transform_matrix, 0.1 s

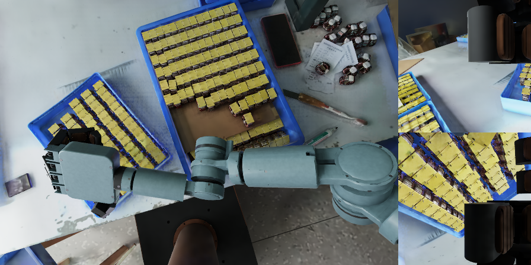R 366 130 100, 54 -11 -84, -65 -69 -33, 43, tips -72 -72 109, -80 -124 116, -58 -138 114, -14 -82 62, 5 -92 53. L 362 422 170, 93 0 -37, 0 -100 -1, 147, tips -81 47 121, -118 210 87, -92 222 82, -12 82 61, 8 92 53. Camera 251 -91 594, 20 -6 -98, -28 -96 0
right matrix: 0.542 -0.646 0.538 0.366 -0.716 -0.690 -0.107 0.130 0.440 -0.327 -0.836 0.100; gripper: 0.043; thumb: -0.072 -0.072 0.109; index: -0.080 -0.124 0.116; middle: -0.058 -0.138 0.114; ring: -0.014 -0.082 0.062; little: 0.005 -0.092 0.053
left matrix: 0.366 0.001 0.931 0.362 -0.006 -1.000 0.003 0.422 0.931 -0.007 -0.366 0.170; gripper: 0.147; thumb: -0.081 0.047 0.121; index: -0.118 0.210 0.087; middle: -0.092 0.222 0.082; ring: -0.012 0.082 0.061; little: 0.008 0.092 0.053

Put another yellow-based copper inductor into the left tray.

right matrix: 0.543 -0.647 0.535 0.366 -0.718 -0.688 -0.104 0.130 0.436 -0.328 -0.838 0.119; gripper: 0.047; middle: -0.058 -0.137 0.114; ring: -0.014 -0.081 0.062
left matrix: 0.365 0.002 0.931 0.362 -0.006 -1.000 0.004 0.423 0.931 -0.007 -0.365 0.170
